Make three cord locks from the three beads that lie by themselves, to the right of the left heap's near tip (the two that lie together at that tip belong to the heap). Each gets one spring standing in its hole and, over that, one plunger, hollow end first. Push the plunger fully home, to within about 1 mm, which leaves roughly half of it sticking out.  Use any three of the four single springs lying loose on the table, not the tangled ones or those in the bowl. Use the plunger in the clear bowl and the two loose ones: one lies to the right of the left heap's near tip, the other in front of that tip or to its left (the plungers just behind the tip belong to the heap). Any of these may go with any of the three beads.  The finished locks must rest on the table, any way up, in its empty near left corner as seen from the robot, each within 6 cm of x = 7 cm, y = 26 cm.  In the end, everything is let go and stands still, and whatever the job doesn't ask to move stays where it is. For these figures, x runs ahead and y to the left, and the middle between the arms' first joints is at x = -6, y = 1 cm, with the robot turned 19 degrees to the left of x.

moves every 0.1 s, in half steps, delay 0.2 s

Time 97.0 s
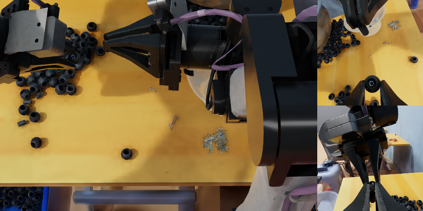C559 R485637355400499507507501600006 L472648355580559512493529405016

L506500499495504482490
L508500499495504482490
L508500497496504486490
L508498497496502488490
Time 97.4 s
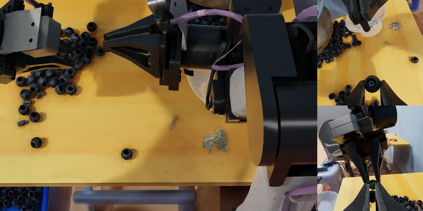C559 R485637355400499507507501600006 L472649355582556512494529404016

L508498497497502490490
L508500497495502493490
L506500499497502494490
hold
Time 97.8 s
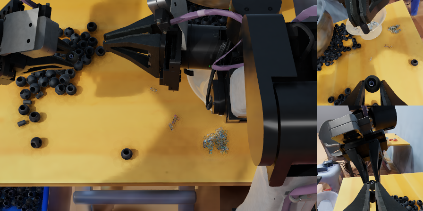C559 R485637355400499507507501600006 L472648355584553511494529404016

hold
hold
L507500517
L512500531
